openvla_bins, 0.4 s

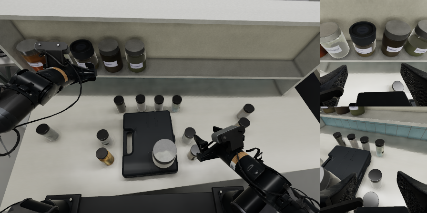R 157 94 539, -39 -37 84, 91 -31 28, 71. L -278 -127 542, -5 -39 92, 100 -3 5, 96. Camera 694, 3 -51 -86

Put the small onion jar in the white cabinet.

121 162 143 99 143 118 178 94 147 108 136 123 120 247
